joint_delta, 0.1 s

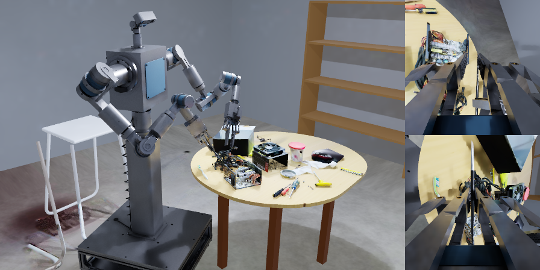R joints 134 -98 -140 -95 28 91 -66, 342 111 118, 34 46 -82, 67 50 55, 7. L joints -118 -79 132 -109 -51 83 -14, 455 54 181, 8 -65 -75, -69 -58 43, 23. Camera 940 -1680 883, -32 88 -34, 94 34 0

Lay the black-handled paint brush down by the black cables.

R531431511601518563502493 L476527457530448511544502
